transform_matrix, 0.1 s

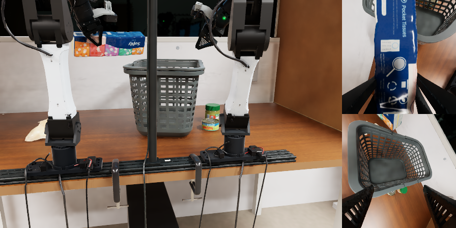R 254 -209 374, 63 44 -64, 77 -42 48, 97. L 300 168 369, 48 -26 -84, -86 -34 -39, 49. Camera -757 84 378, 95 -17 -26, -17 -98 0
right matrix: 0.063 0.773 0.632 0.254 0.796 -0.421 0.435 -0.209 0.602 0.475 -0.642 0.374; gripper: 0.097
left matrix: 0.182 -0.857 0.482 0.300 -0.904 -0.339 -0.261 0.168 0.387 -0.389 -0.836 0.369; gripper: 0.049

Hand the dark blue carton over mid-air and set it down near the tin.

right matrix: -0.030 0.807 0.589 0.263 0.834 -0.304 0.460 -0.179 0.551 0.505 -0.664 0.398
left matrix: 0.006 -0.854 0.521 0.306 -0.924 -0.203 -0.323 0.133 0.382 -0.479 -0.790 0.382; gripper: 0.009
